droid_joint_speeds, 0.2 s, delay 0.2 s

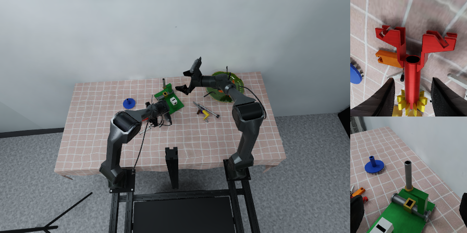R joints 7 107 -73 84 48 -110, 441 -64 211, 42 80 -42, 88 -47 -1, 100. L joints -41 119 -72 32 61 5, 325 147 43, 23 47 -85, -87 -28 -40, 35. Camera -187 8 1011, 46 -2 -89, -8 -100 -2

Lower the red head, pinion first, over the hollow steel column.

[0.00, 0.00, 0.00, 0.00, 0.00, 0.00, 0.00, 0.02, 0.02, 0.04, 0.03, -0.06, -0.02, 0.63]
